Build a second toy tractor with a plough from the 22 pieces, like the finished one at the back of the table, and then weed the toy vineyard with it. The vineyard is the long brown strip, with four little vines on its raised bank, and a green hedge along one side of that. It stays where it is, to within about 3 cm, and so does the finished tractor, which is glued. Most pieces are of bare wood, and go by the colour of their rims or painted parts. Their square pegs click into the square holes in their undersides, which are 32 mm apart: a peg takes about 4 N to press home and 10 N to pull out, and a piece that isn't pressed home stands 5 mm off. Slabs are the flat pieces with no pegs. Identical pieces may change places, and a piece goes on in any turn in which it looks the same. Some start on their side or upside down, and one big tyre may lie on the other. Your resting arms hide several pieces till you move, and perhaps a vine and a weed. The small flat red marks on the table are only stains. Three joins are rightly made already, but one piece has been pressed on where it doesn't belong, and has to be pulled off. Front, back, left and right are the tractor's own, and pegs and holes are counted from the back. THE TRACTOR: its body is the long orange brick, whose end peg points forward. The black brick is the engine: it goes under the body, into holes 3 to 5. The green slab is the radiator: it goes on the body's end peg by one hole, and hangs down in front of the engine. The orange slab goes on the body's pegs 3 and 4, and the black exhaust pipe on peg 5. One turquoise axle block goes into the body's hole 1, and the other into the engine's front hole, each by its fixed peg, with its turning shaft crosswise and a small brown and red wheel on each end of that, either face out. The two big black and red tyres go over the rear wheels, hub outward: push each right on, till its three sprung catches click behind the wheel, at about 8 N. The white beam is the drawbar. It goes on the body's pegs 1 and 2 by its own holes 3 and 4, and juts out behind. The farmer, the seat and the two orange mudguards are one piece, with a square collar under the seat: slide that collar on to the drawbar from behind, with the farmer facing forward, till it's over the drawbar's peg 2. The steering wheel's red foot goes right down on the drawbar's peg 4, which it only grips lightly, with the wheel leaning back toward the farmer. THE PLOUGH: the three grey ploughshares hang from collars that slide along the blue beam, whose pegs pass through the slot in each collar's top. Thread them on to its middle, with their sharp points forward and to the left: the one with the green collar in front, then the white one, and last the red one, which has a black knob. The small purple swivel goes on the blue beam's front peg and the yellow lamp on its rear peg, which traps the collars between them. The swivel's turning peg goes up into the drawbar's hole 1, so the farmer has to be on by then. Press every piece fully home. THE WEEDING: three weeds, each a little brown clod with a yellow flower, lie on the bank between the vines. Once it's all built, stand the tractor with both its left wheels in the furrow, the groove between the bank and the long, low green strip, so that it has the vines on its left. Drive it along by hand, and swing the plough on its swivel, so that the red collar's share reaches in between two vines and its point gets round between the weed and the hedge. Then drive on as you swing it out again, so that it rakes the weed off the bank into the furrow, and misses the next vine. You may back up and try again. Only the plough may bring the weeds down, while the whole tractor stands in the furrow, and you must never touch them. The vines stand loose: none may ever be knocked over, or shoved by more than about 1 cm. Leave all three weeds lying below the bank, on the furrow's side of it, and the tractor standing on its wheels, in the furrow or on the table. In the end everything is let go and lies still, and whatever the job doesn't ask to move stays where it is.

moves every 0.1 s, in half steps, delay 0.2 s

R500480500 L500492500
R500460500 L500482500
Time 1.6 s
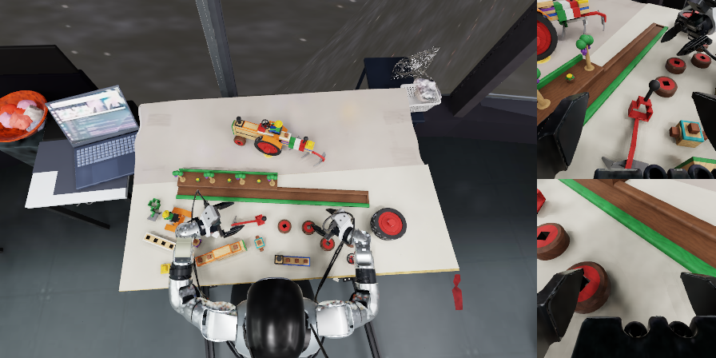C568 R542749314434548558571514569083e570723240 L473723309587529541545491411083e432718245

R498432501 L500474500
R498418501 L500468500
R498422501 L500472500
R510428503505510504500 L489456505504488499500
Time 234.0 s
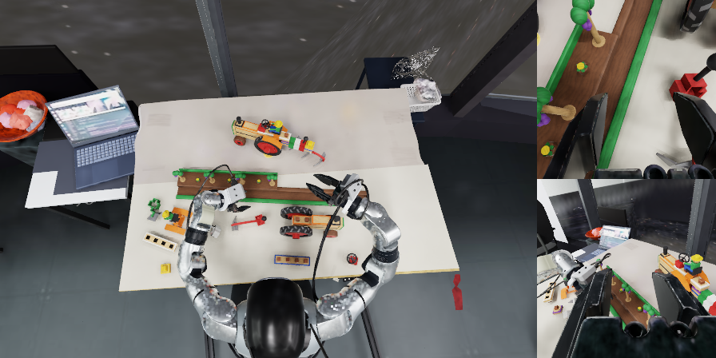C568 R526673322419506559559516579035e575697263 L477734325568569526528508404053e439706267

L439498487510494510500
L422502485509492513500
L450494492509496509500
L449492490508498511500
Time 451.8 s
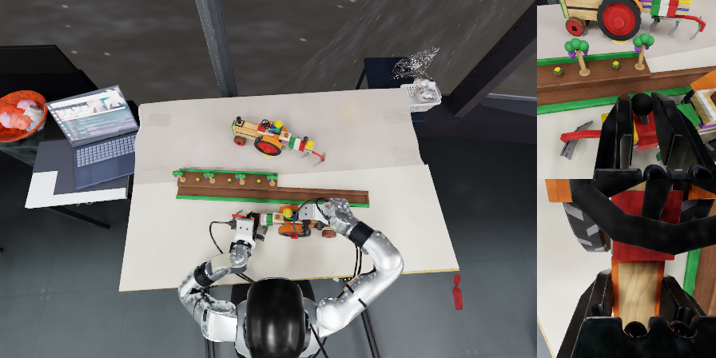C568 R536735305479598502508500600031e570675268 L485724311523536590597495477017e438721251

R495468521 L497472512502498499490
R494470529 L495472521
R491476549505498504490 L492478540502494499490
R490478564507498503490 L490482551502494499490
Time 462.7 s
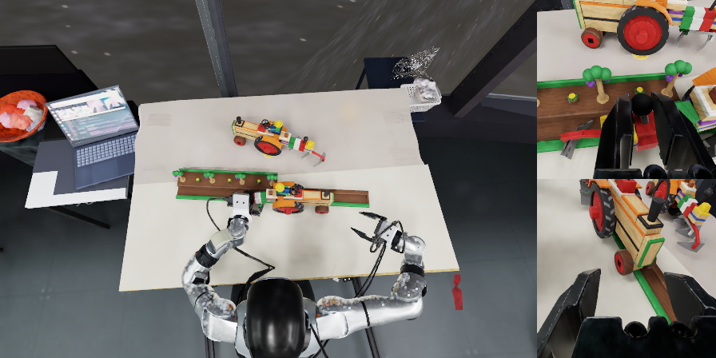C568 R567721304422534552548478585054e584686246 L480724331516538591599497484017e440716260

L432494505
L432494505
L430494506
L431494508
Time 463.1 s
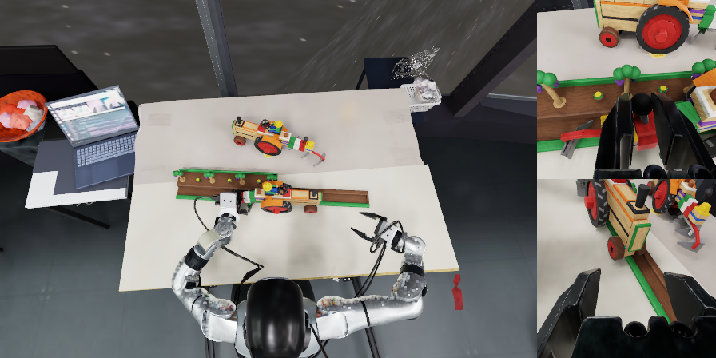C568 R567721304422534552547478585054e584686246 L468724332515539591599498485017e434713256

L430494506
L427492508
L424492508
L424492508
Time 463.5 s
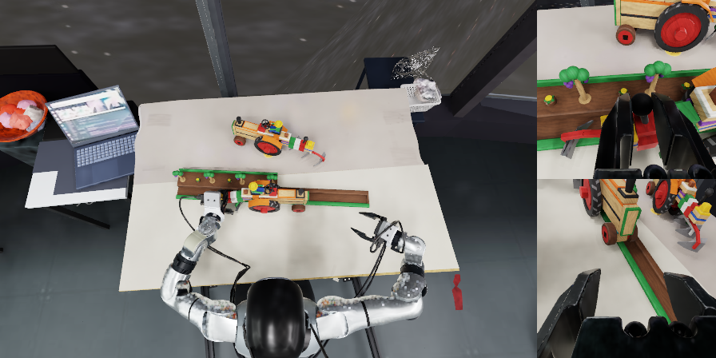C568 R567721304422535552547478585054e584686246 L456724332516539591599496484017e429709251

L421492508
L423492506
L426492507
L445490506
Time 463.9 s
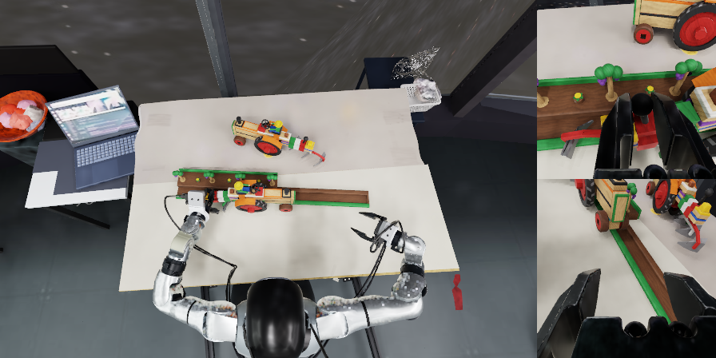C568 R567721304422534552547478585054e584686246 L444724333516539590599496484017e426706247

L454492504
L458492503
L458492503
L461492504
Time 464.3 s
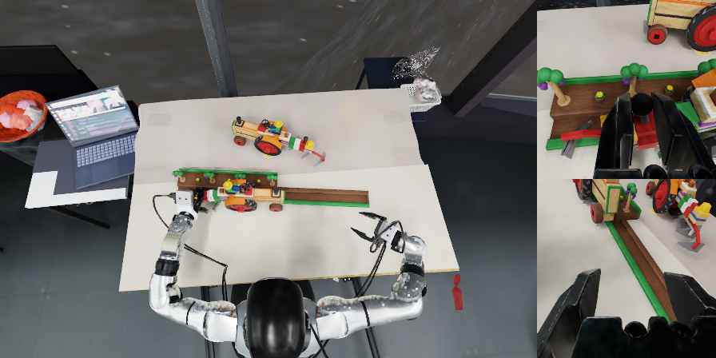C568 R567721304422534552547478585054e584686246 L436724333517539591599495484017e424704246

L468490504
L475490503
L475490503
L475490503
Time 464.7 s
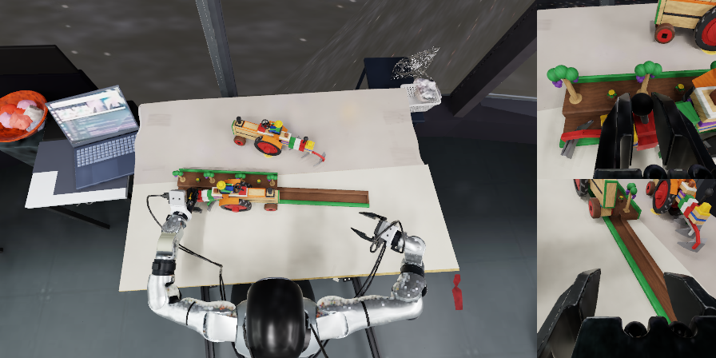C568 R567721304422534552547478585054e584686246 L431725334516539591599495484017e424703246

L474490504
L478490504
L485490503
L491490501
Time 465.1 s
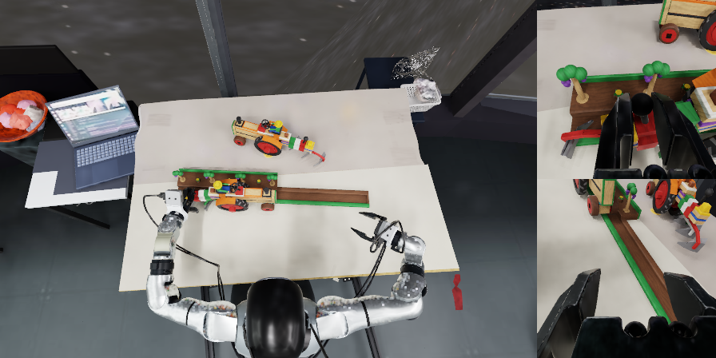C568 R567721304422534552547478585054e584686246 L428725334516539591599495485017e424703246

L491490501
L491490501
L491490501
L494492502
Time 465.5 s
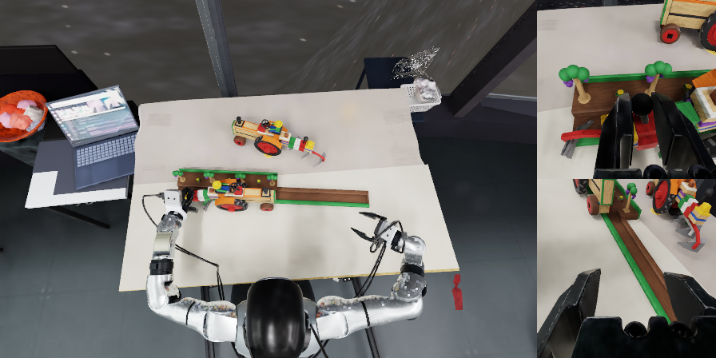C568 R567721304422534552547478585054e584686246 L428724334516539591599495484017e424702246

L494492502
L497494502
L498496501
hold
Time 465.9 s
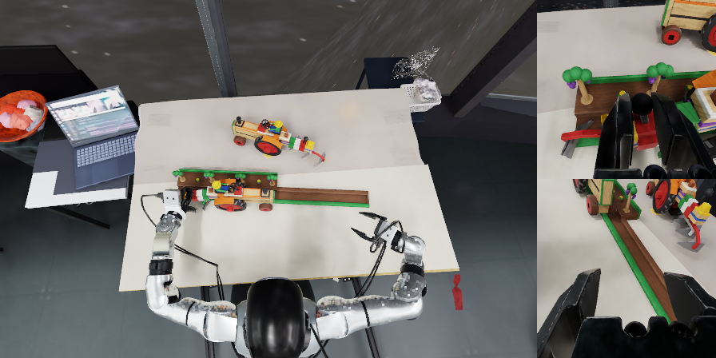C568 R567721304422534552547478585054e584686246 L427724334516538591599495485017e424702246

hold
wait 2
L507496507500510503490
L512496513498518504490
L516498515500522503490
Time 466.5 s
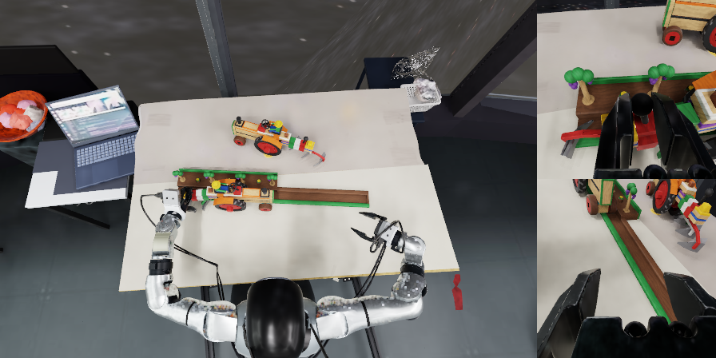C568 R567721304422534552547478585054e584686246 L427723334516538591599496485017e424702246

L518502511500518500490
L517502510500516500490
L517500507500514500490
L519500509500516500490
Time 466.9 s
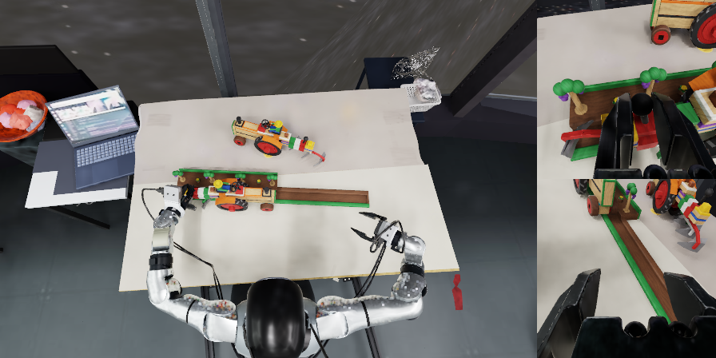C568 R567721304422534552547478585054e584686246 L429723336525539589597497474017e425701250

L519500509502516499490
L515500507502512499490
L508500504
L504500502
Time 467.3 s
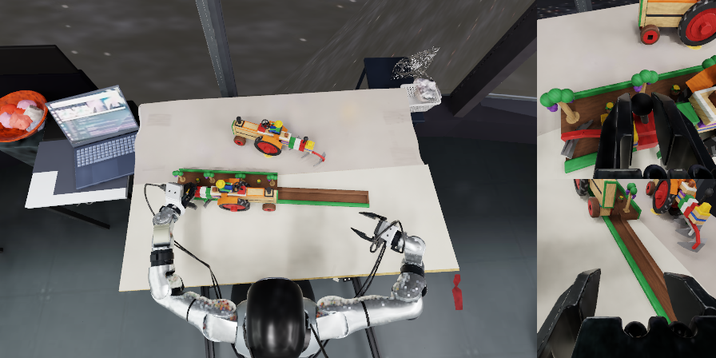C568 R567721304422534552547478585054e584686246 L431723338532539586594497466017e426701252

L506500501
L506500501
L506500501
L506500501
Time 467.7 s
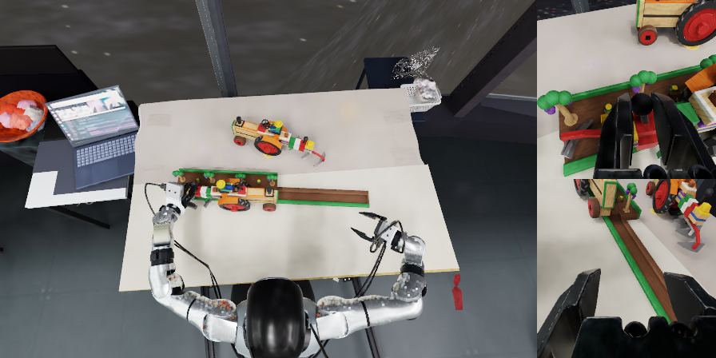C568 R567721304422534552547478585054e584686246 L431723338533539586594497465017e426701253

L506500501
hold
hold
hold
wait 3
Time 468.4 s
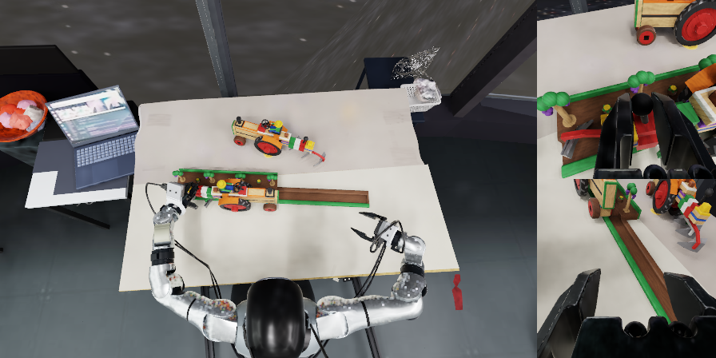C568 R567721304422534552547478585054e584686246 L432723338534539586593497465017e426701253

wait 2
L504500505500510500490
L508502511498520501490
L508504514498522501490
L505506511498518501490
L506506505500514503490
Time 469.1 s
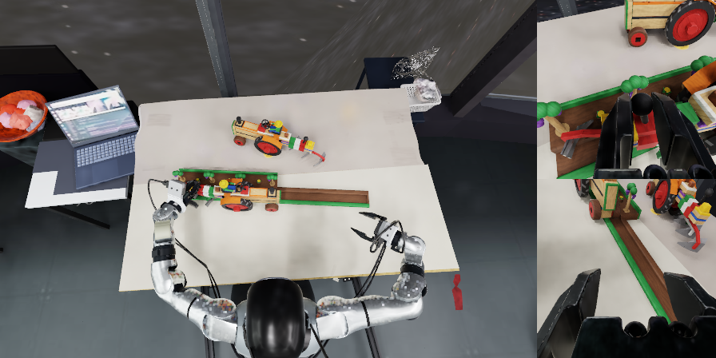C568 R567721304422534552547478585054e584686246 L435723340541539583590496457017e428701256

L510506503498512501490
L508504501498508501490
L508504501500508500490
L511504502500508500490
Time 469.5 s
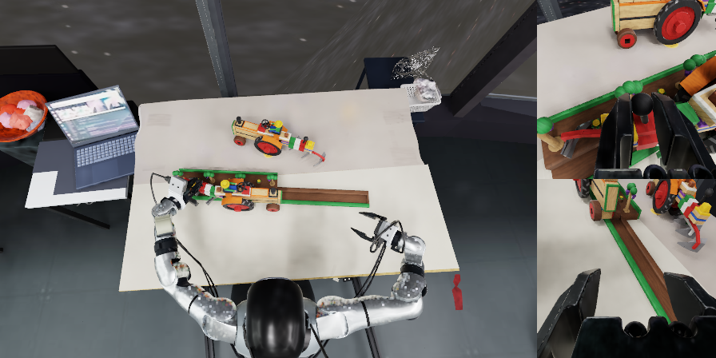C568 R567721304422534552547478585054e584686246 L437723341548539579586497449017e430700260

L511502502500508500490
L506504501
hold
hold
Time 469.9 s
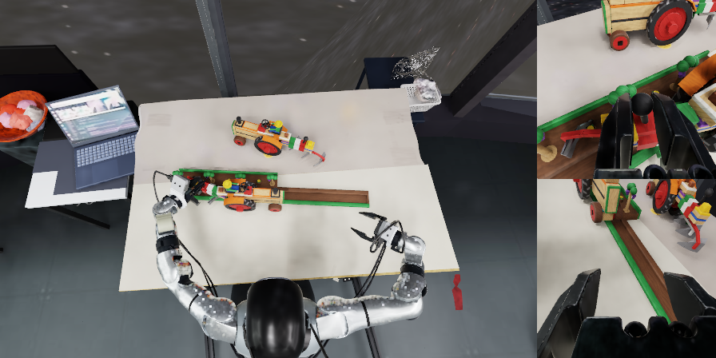C568 R567721304422534552547478585054e584686246 L439723342552538577584496445017e432700262

hold
L505504494498492501490
L511504487498484501490
L520500483499480498490
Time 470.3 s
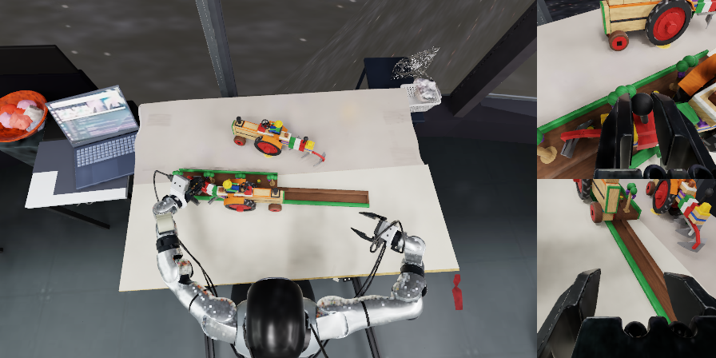C568 R567721304422534552547478585054e584686246 L439723342551539577584497445017e431700262

L525498484498480497490
L527498486498480497490
L521498485499480498490
L518498484499478498490
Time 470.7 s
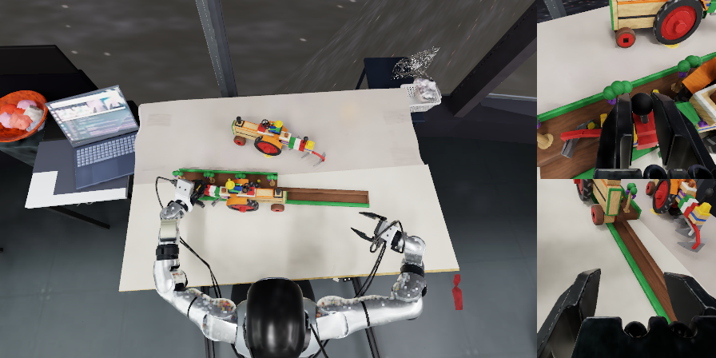C568 R567721304422534552547478585054e584686246 L441724339541539582590498456017e428702255

L515498484499478498490
L515498484499478498490
L514498482500478500490
L517498483500480500490
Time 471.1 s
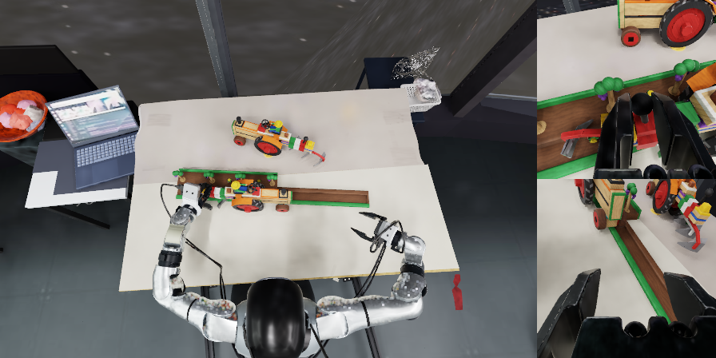C568 R567721304422534552547478585054e584686246 L445724337531540587595498467017e426703251

L522498486499482498490
L529500489499488498490
L533502491499494498490
L536502491
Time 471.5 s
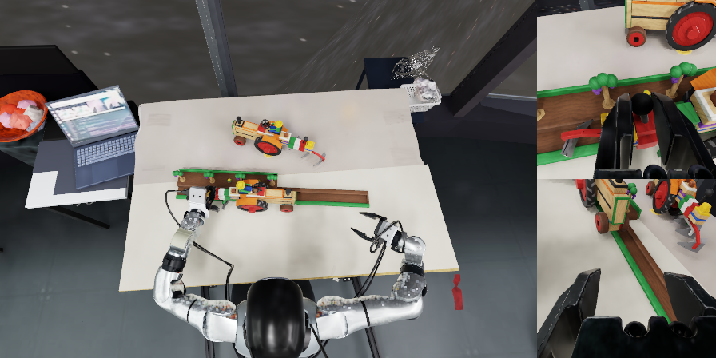C568 R567721304422534552547478585054e584686246 L448723335521539590598498478017e426705250

L537502493500498500490
L526502496
L524502502500508500490
L517502507498514501490
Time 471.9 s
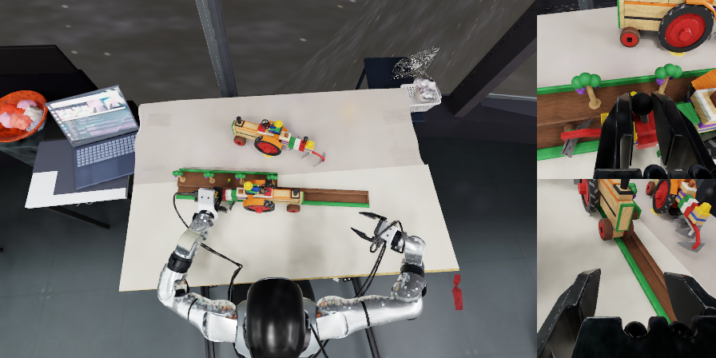C568 R567721304422534552547478585054e584686246 L454723334519539590598498480017e428707251

L520502510497516500490
L514502509500514500490
L511502509500514500490
L511502509500516500490
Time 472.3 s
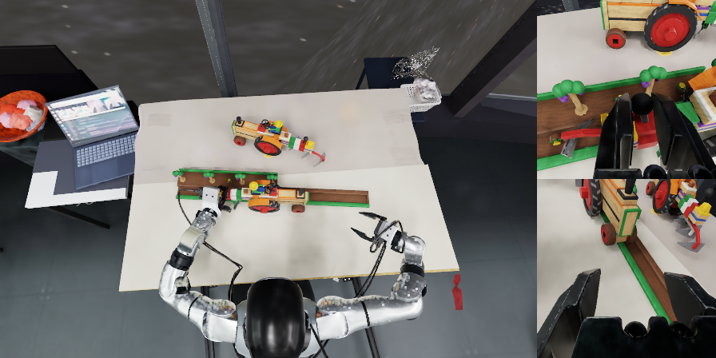C568 R567721304422534552547478585054e584686246 L459723335526540588596498472017e429707253

L511502509500516500490
L511502509500514500490
L506502505500508500490
hold
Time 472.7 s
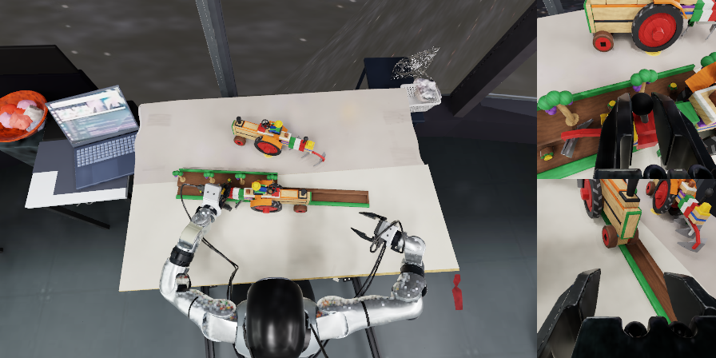C568 R567721304422534552547478585054e584686246 L461723336535540585593497463017e429706255

hold
hold
hold
L504502505500504500490
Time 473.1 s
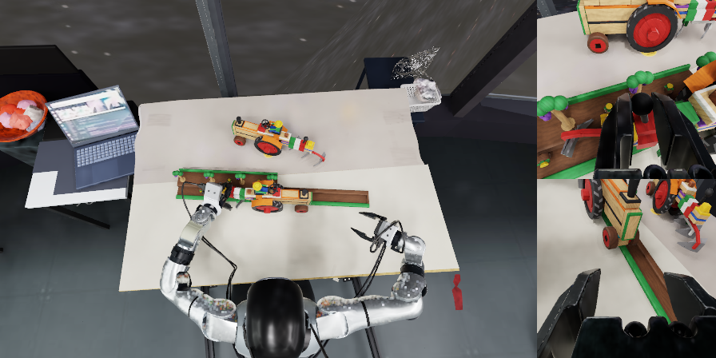C568 R567721304422534552547478585054e584686246 L462723337537540584592497461017e430706256

L510502507499508498490
L514500509500512500490
L517502507500516500490
L517502507500516500490
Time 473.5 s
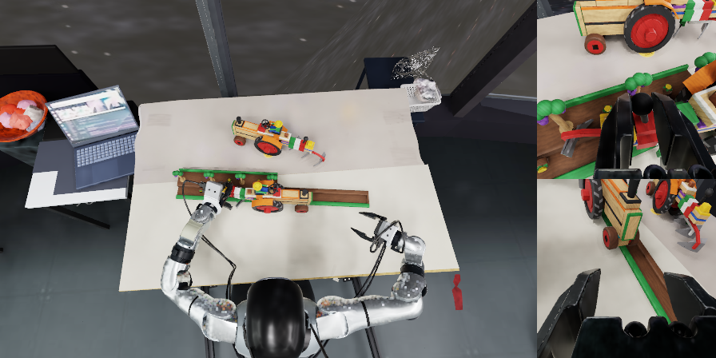C568 R567721304422534552547478585054e584686246 L463723338540540583591497458017e430706257

L516502508500516500490
L511502505498510501490
L509502506498510501490
L512502506500512500490
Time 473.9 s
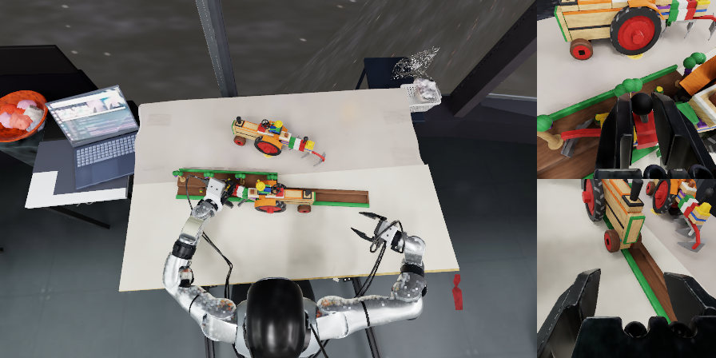C568 R567721304422534552547478585054e584686246 L466723339548540578586497449017e431705259

L511502505500510500490
L512500503500506500490
L513500501500504500490
L511500502
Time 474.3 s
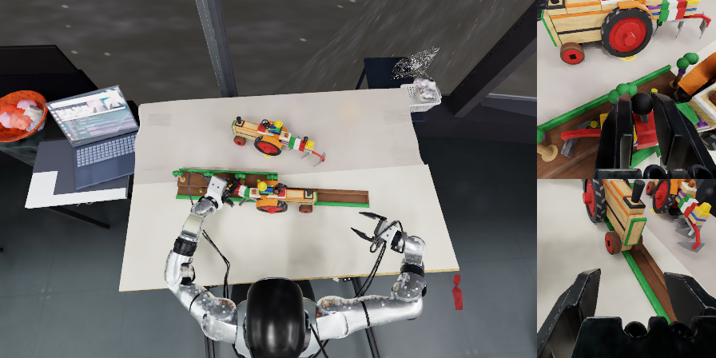C568 R567721304422534552547478585054e584686246 L468723340552540575583497444017e432705261

L507500500
hold
hold
hold
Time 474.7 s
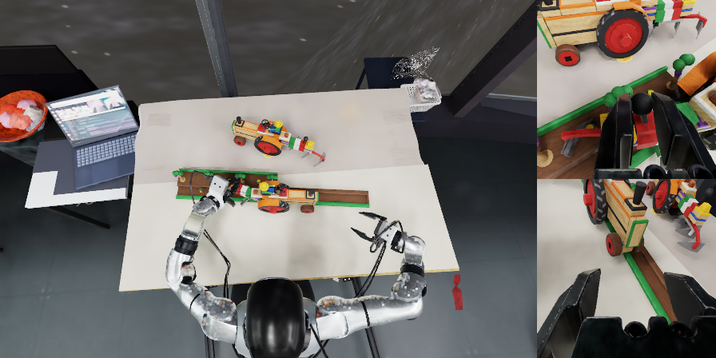C568 R567721304422534552547478585054e584686246 L470723340554540574582496443017e433705261

L506500495498492501490
L512498489498486501490
L518498484497482500490
L521500482499482498490
L521500482499480498490
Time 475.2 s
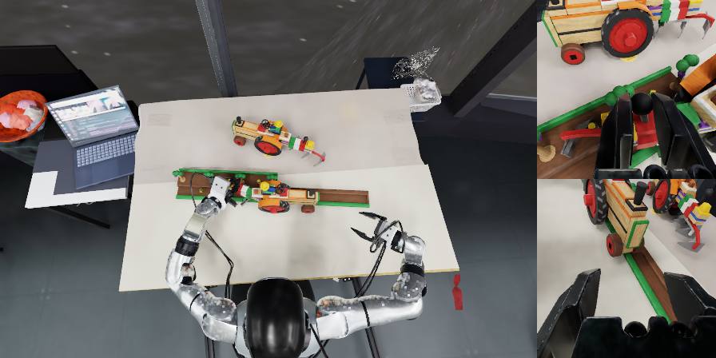C568 R567721304422534552547478585054e584686246 L470723340548540578585498448017e433705261

L520500483499480498490
L520500483499480498490
L517500483499480498490
L517500483500480500490
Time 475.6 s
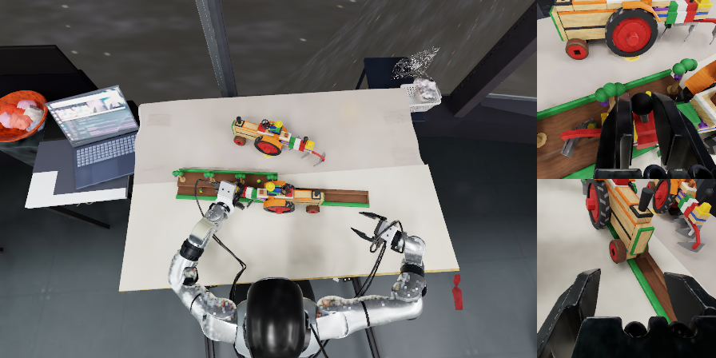C568 R567721304422534552547478585054e584686246 L474723337539540583591498459017e434708260

L517498483500480500490
L519500481500480500490
L516500481497480500490
L523500484499484498490
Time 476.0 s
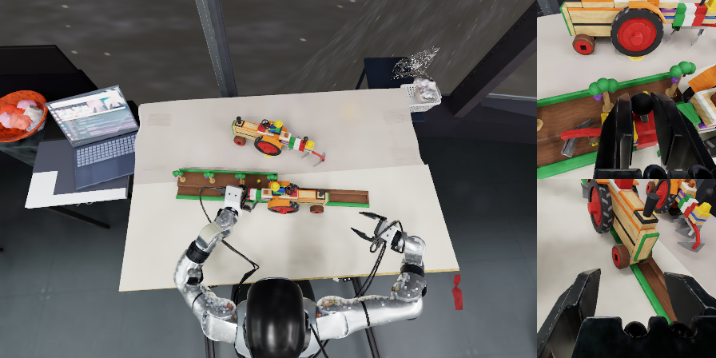C568 R567721304422534552547478585054e584686246 L477723335527540587596499471017e437712261

L528500487500490500490
L537500490
L543500491500498500490
L530500493
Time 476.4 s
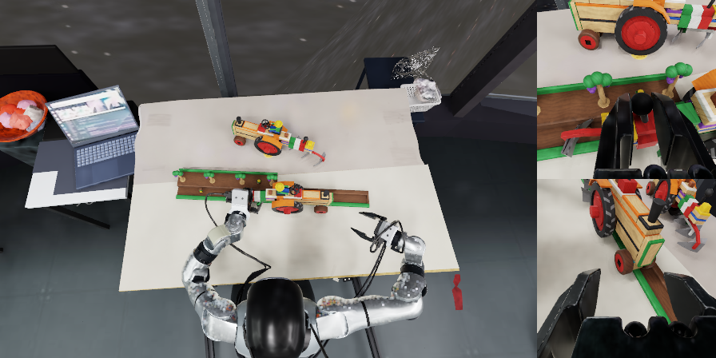C568 R567721304422534552547478585054e584686246 L480723333519540590598498480017e441715262

L526498501500510500490
L523498508501518502490
L527500510500522500490
L517500507500514500490
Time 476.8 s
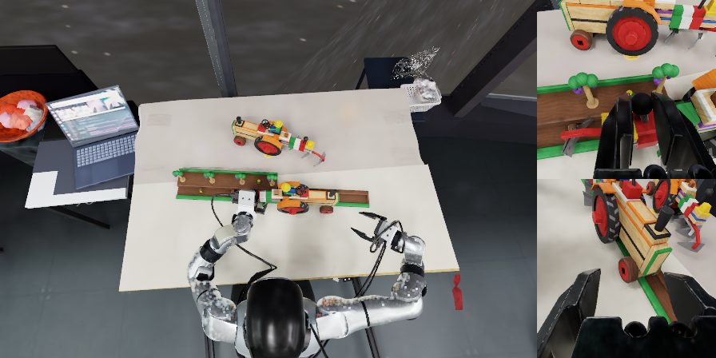C568 R567721304422534552547478585054e584686246 L485723333520540589598498479017e444716264

L514500505500512500490
L515500507500514500490
L516500508500516500490
L519500509500518500490
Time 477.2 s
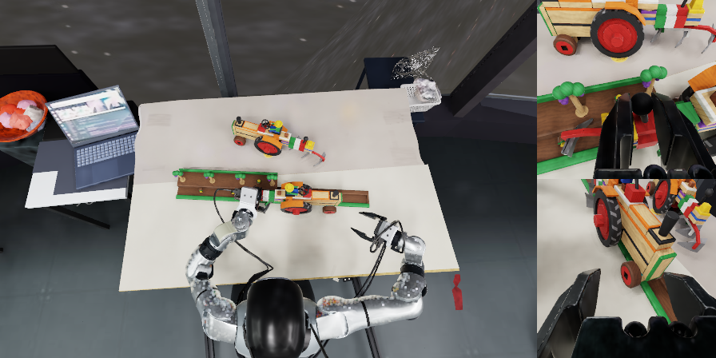C568 R567721304422534552547478585054e584686246 L488723334529541587595498470017e443714265

L516500508500514500490
L511500505500508500490
L506500501
hold
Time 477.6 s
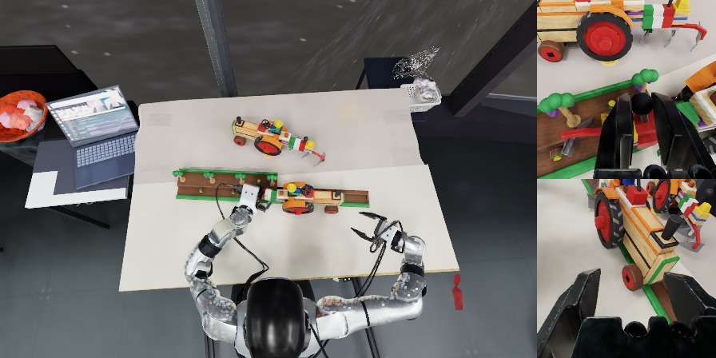C568 R567721304422534552547478585054e584686246 L491723335536541584592498461017e443712267

hold
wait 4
L510500503500508500490
L515500507500514500490
L517500510499516498490
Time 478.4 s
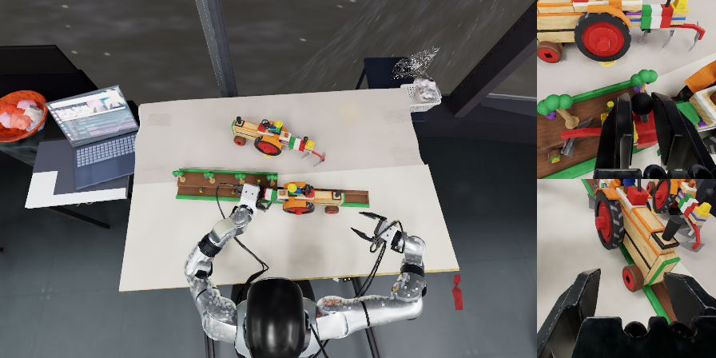C568 R567721304422534552547478585054e584686246 L491723336537541583592498460017e443712267

L514500509499516498490
L514502509500516500490
L514500509500516500490
L510500507500510500490
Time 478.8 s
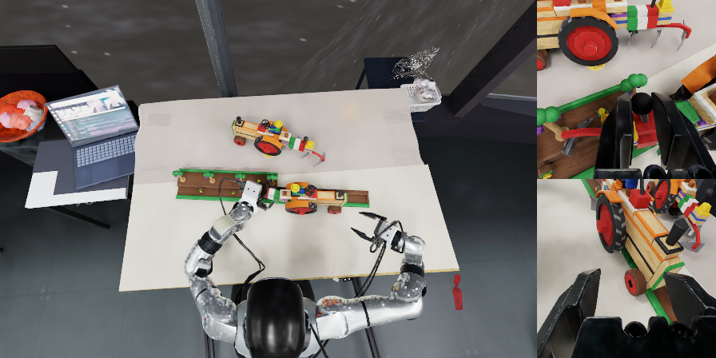C568 R567721304422534552547478585054e584686246 L494723337545541579587497451017e444710268

L507500507500510500490
L510500507500510500490
L509500506500510500490
L511500505499506498490
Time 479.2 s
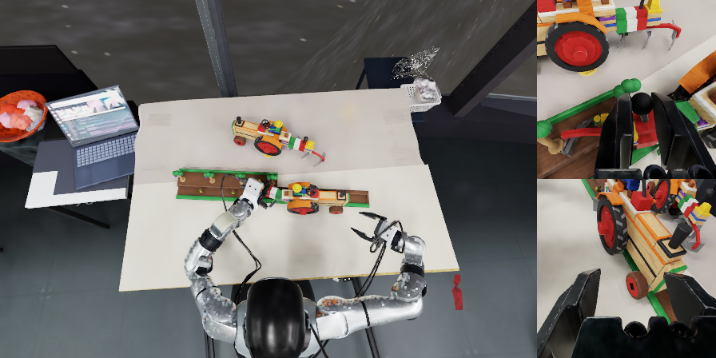C568 R567721304422534552547478585054e584686246 L496723338551541575583497445017e444709269

L514500502
L511500502
L504500502
hold
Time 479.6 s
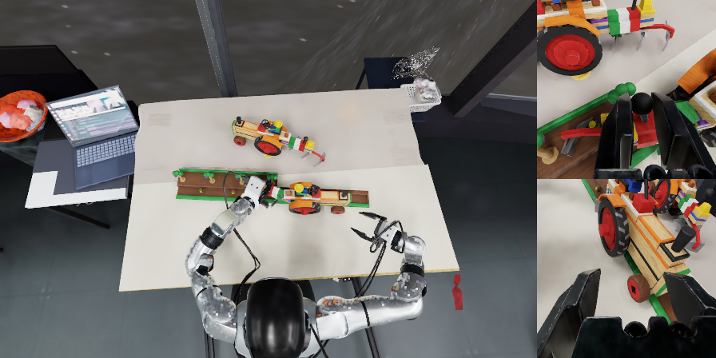C568 R567721304422534552547478585054e584686246 L499723339554541573581497442017e445708270

hold
hold
L505500496500494500490
L511498492501486502490
L517498485500482500490
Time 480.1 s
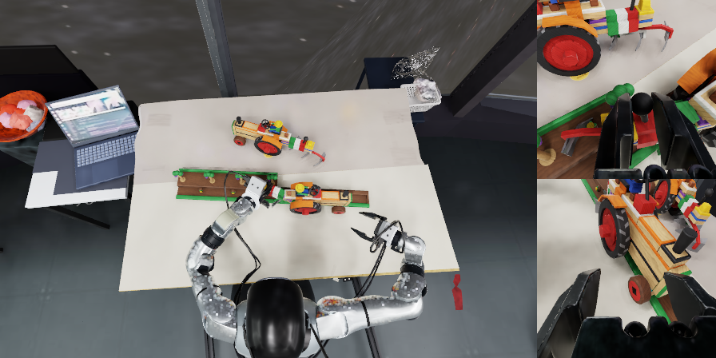C568 R567721304422534552547478585054e584686246 L499723339554541573581497442017e446708271

L517500483497480500490
L515502484497480500490
L515502484499480498490
L515502484499480498490
